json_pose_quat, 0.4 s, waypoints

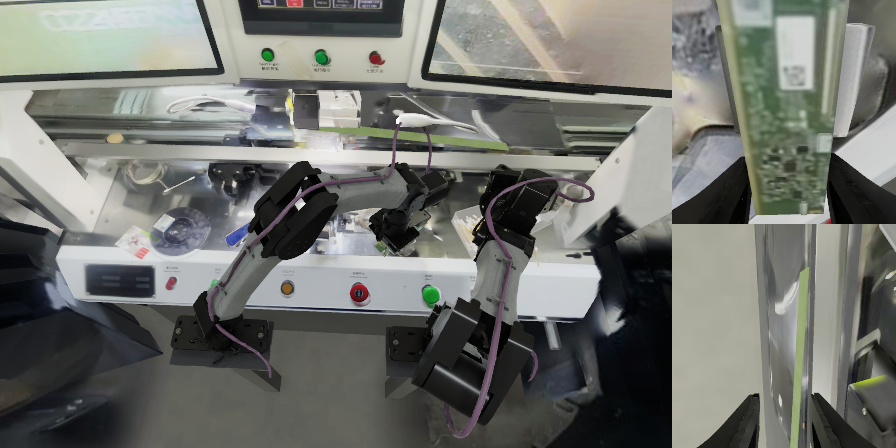R 319 -346 204, 91 -17 -37, -37 1 -93, 25. L 236 -132 25, 0 2 -100, -75 -66 -1, 38. Camera -178 -31 857, 48 3 -87, 5 -100 -1
{"right": {"position": [0.319, -0.346, 0.204], "rotation": [0.346, -0.548, 0.620, -0.441], "gripper": 0.025}, "left": {"position": [0.236, -0.132, 0.025], "rotation": [0.008, -0.912, 0.410, 0.004], "gripper": 0.038}}

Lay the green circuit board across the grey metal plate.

{"right": {"position": [0.319, -0.346, 0.203], "rotation": [0.347, -0.549, 0.620, -0.441], "gripper": 0.026}, "left": {"position": [0.236, -0.132, 0.020], "gripper": 0.027}}
